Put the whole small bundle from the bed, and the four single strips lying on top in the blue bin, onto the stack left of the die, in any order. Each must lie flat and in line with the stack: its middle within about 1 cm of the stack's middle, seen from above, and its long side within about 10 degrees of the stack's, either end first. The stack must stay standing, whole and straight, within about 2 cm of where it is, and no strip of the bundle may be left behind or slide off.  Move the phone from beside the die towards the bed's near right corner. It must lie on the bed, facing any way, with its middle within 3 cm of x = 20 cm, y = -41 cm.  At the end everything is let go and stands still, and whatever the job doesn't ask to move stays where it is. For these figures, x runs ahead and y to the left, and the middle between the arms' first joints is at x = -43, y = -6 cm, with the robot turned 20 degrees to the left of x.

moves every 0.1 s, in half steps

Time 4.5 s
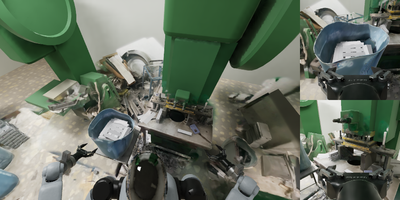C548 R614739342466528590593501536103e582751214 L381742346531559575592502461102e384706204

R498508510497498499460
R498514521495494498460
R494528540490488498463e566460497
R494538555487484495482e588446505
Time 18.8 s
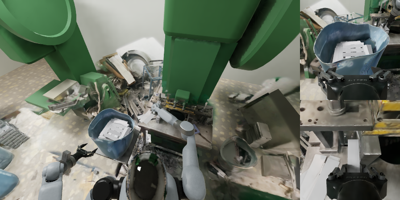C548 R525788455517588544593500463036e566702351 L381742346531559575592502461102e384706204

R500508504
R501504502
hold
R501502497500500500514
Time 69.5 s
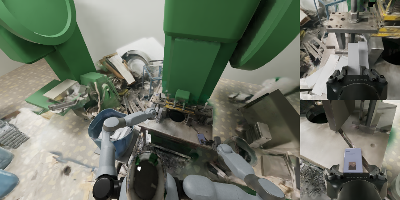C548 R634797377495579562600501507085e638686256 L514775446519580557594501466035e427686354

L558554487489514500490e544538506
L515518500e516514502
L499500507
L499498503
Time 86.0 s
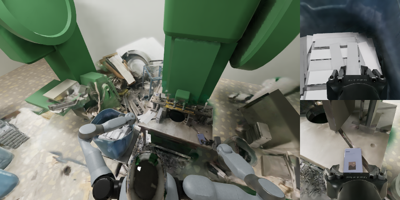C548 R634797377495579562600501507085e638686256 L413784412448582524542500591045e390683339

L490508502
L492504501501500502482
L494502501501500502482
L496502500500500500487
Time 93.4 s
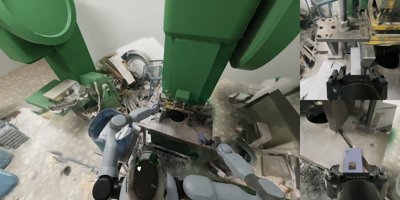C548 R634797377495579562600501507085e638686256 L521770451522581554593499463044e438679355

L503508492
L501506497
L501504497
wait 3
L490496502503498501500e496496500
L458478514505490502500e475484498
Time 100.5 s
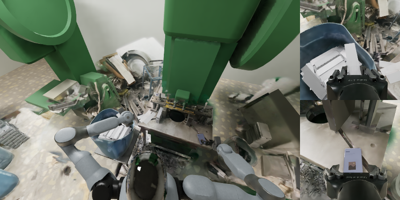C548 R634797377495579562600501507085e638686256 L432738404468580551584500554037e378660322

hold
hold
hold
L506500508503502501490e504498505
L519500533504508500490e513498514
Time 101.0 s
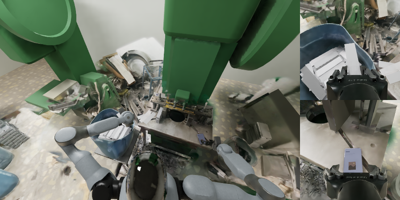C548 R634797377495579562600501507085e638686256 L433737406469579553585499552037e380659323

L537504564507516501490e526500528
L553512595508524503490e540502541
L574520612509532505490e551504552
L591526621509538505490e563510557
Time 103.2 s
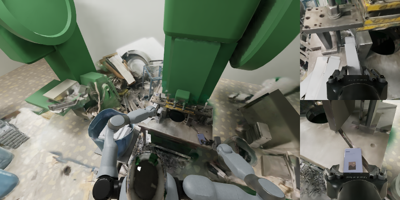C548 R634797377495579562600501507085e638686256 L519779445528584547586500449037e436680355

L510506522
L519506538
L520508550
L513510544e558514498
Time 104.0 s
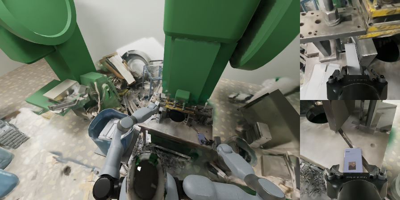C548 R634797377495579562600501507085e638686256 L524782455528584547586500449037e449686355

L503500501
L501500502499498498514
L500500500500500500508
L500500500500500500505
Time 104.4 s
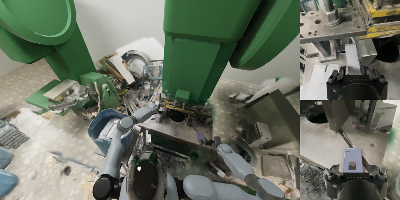C548 R634797377495579562600501507085e638686256 L525782455528584547586500449045e449686355

hold
hold
hold
L498488496
L496476495
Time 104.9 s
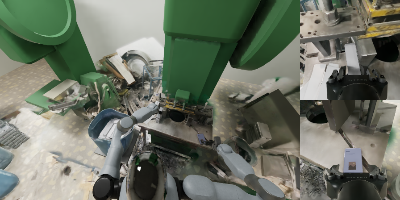C548 R634797377495579562600501507085e638686256 L525782455528584547586500449045e447684355

L484442483
L471418474e443418495
L464406459502502499526e431404487
L458410451501502502526
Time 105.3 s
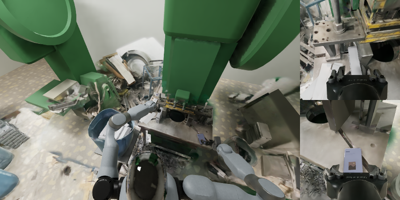C548 R634797377495579562600501507085e638686256 L518765450528583548586500450058e438672354

L475452463498502501519
L496486482500502500505
L505506491
hold
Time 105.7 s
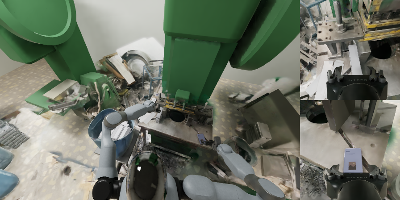C548 R634797377495579562600501507085e638686256 L516761446528584547586500449070e433666352

hold
hold
hold
hold
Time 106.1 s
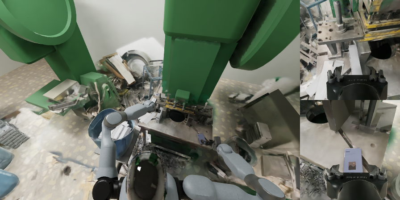C548 R634797377495579562600501507085e638686256 L516761446528583547586500449070e433666352

hold
hold
hold
hold
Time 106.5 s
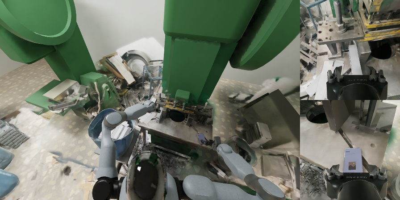C548 R634797377495579562600501507085e638686256 L516761446528583547586500449070e433666352

hold
hold
hold
hold
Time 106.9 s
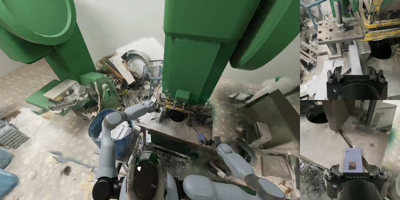C548 R634797377495579562600501507085e638686256 L516761446528583547586500449070e433666352

done
